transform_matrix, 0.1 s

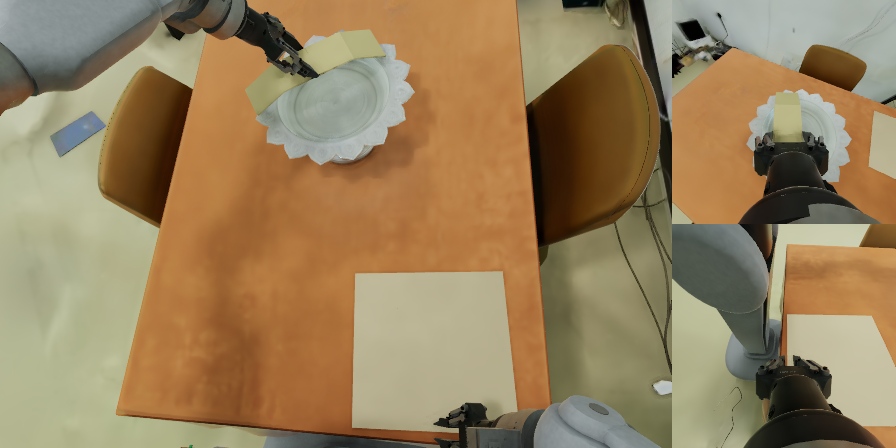R 117 -207 33, -2 50 -87, 100 5 0, 19. L 728 31 225, 24 -44 -87, -88 -48 0, 69. Camera 159 -186 849, 36 20 -91, 8 -98 -18
right matrix: -0.040 0.999 -0.023 0.117 0.867 0.046 0.496 -0.207 0.497 0.000 -0.868 0.033; gripper: 0.019
left matrix: 0.416 -0.877 0.241 0.728 -0.761 -0.481 -0.435 0.031 0.498 -0.003 -0.867 0.225; gripper: 0.069

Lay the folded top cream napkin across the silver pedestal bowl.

right matrix: -0.041 0.999 -0.023 0.117 0.867 0.047 0.496 -0.207 0.496 0.001 -0.868 0.033; gripper: 0.020
left matrix: 0.427 -0.869 0.248 0.734 -0.755 -0.494 -0.431 0.027 0.497 -0.003 -0.868 0.221; gripper: 0.067
